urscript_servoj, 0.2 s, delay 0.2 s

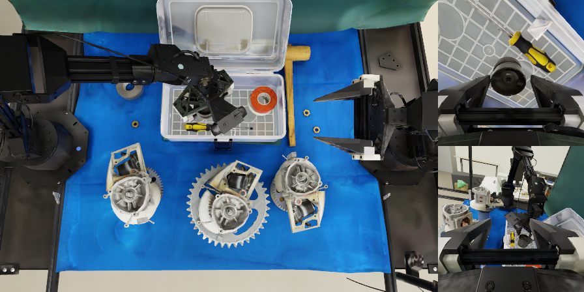R joints 0 -54 70 -1 -14 -10, 2 -182 276, 1 100 -2, 98 0 19, 63. L joints 14 23 5 0 64 68, 108 50 47, -1 2 -100, -60 80 2, 62. Camera -156 9 784, 21 0 -98, 0 -100 0
servoj([0.0030, -0.9484, 1.2169, -0.0148, -0.2443, -0.1675]) # right
rq_move(0) # right
servoj([0.2490, 0.4005, 0.0867, -0.0039, 1.1084, 1.1804]) # left
rq_move(2) # left

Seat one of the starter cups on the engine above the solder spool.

servoj([0.2505, 0.3846, 0.0646, -0.0088, 1.1256, 1.1924]) # left
